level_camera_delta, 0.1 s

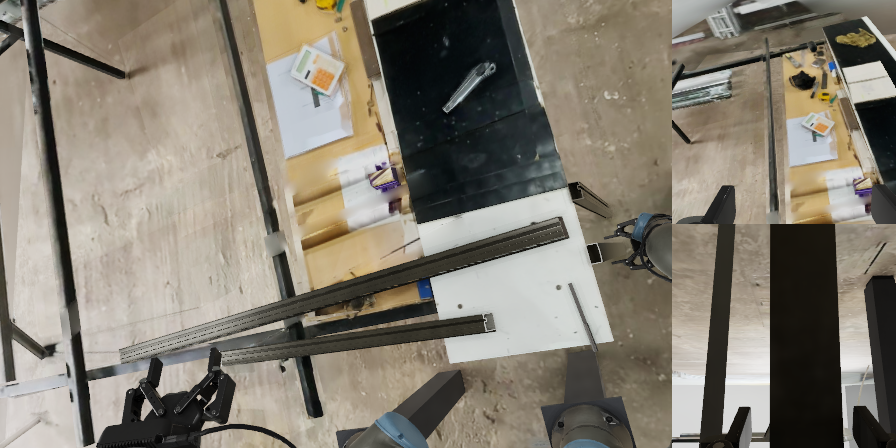R 90 1721 28, -89 40 -21, 23 0 -97, 69. L -513 615 -135, -28 56 78, 96 22 19, 88. Camera 1269, -41 91 7, 91 41 0

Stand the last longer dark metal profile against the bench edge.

R517483504500500500519 L500500500
